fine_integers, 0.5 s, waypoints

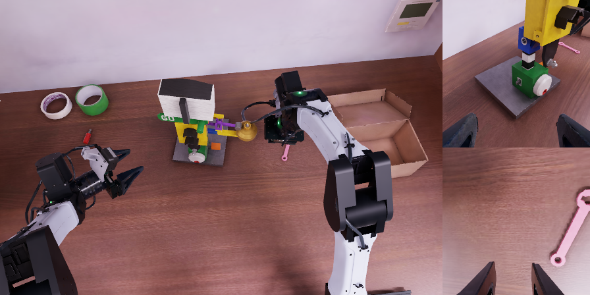R 453 -175 84, 21 16 -97, -8 -98 -18, 28. L 390 205 149, 56 -80 -23, -82 -57 0, 58. Camera -1 1 919, 47 -3 -88, -9 -100 -2
45348,-17530,8357,-29522,1483,-3019,2782,39007,20543,14921,18582,-9748,14711,5784

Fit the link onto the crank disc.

47283,-22912,6973,-30662,6522,-48,2800,39004,20537,14872,18580,-9738,14695,5841
